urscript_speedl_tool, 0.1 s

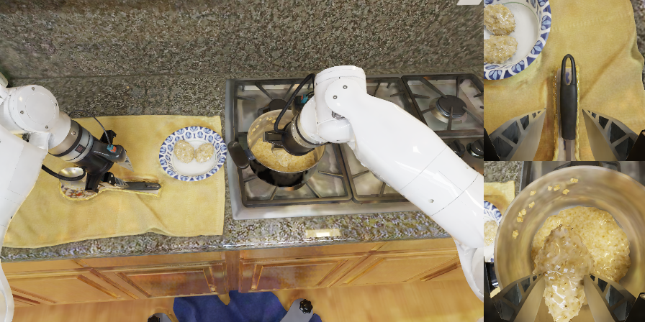R 115 616 439, -15 91 38, 99 14 6, 32. L -273 684 389, 32 94 12, -11 16 -98, 40. Camera 770, 1 84 54, 100 -2 0

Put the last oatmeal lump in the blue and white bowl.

speedl(in_tool([0.062, -0.096, -0.114, -0.03, 0.13, -0.04]), a=5) # right
rq_move(255) # right
speedl(in_tool([0.000, 0.000, 0.000, 0.00, 0.00, 0.00]), a=5) # left
rq_move(137) # left
